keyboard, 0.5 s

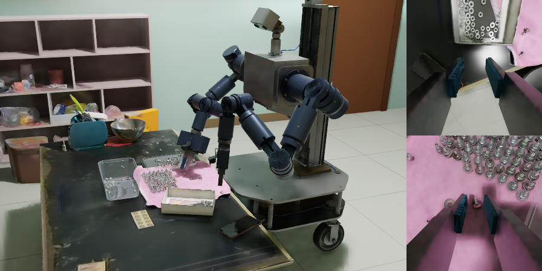R -86 806 1790, -32 86 -39, -69 7 72, 22. L 66 722 1473, -8 100 0, 7 1 100, 29. Camera 848, 0 34 94, 100 0 0

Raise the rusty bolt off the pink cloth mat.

R> d2 f2 w8 k7 q3 j8 L> a4 r2 w13 e3 l2 x1
